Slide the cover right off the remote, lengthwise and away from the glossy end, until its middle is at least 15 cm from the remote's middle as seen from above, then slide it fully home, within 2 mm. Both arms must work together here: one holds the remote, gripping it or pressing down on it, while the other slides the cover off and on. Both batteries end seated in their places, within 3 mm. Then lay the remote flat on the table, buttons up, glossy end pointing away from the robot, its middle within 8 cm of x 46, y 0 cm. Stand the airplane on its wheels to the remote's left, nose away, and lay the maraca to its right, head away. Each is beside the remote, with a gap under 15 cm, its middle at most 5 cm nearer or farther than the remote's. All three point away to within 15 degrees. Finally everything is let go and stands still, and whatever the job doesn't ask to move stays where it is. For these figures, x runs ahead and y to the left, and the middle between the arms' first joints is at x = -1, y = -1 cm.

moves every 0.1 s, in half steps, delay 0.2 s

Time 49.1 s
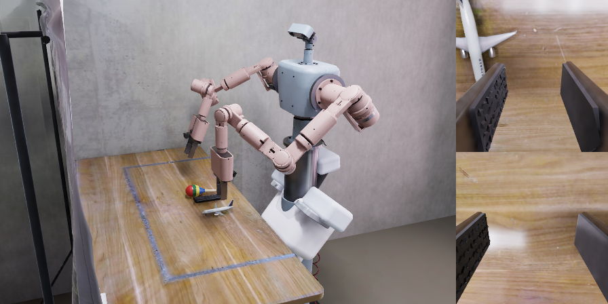C520 R451687747466593488467500594062e478635822 L494689635501600500534500406038e549639608

hold
hold
hold
hold
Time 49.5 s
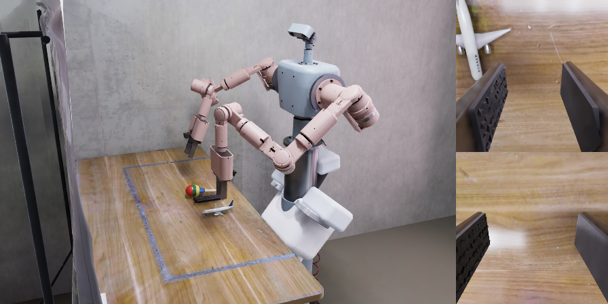C520 R451687747466593488467500594062e478635822 L494689635500600500534500406038e549638607

hold
hold
hold
hold
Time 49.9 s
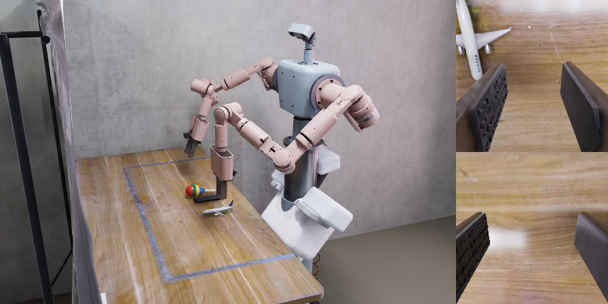C520 R451687747466593488467500594062e478635822 L494688635500600500534500406038e549638607

hold
hold
hold
hold
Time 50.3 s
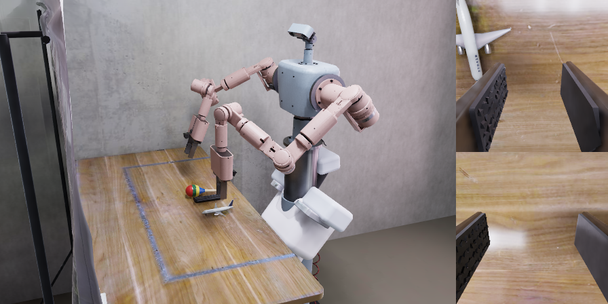C520 R451687747466593488467500594062e478635822 L494688635500600500534500406038e549638607

done
